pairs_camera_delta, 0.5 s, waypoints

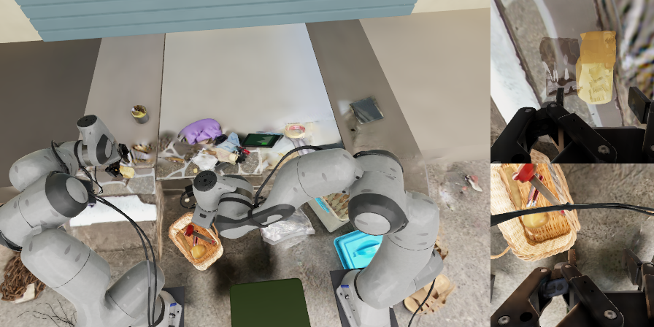R -106 220 1122, 2 50 87, 92 -34 17, 52. L -548 22 1320, 2 50 86, 23 -84 49, 70. Camera 1378, -2 -50 -87

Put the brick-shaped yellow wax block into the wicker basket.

R: position x=+124 y=-19 z=-18 rotation rx=+0.4 ry=+10.5 rz=+18.5 grip=+29 | L: position x=-1 y=+0 z=+0 rotation rx=+0.0 ry=-0.2 rz=+0.1 grip=-1
